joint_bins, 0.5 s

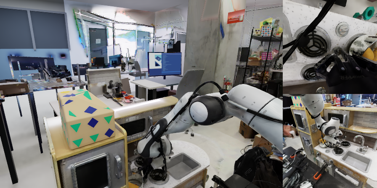R joints 3 67 4 -85 17 156 -22, 682 97 96, 7 20 -98, -20 96 18, 27. Camera -21 553 864, 82 -51 -27, -53 -85 0

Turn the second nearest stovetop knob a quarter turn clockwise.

128 128 128 127 129 129 127 1
